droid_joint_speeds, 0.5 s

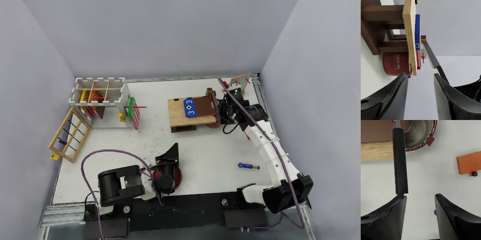R joints 15 79 82 -58 14 10, 318 -257 246, 60 -8 -79, -2 -100 9, 38. L joints -77 113 31 84 -76 -88, 237 -12 144, 100 -1 0, 0 0 100, 34. Camera -99 -21 995, 49 -3 -87, -7 -100 -1

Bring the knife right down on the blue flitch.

[-0.02, 0.01, -0.06, 0.01, -0.01, 0.00, 0.56, 0.00, 0.00, 0.00, 0.00, 0.00, 0.00, 0.61]
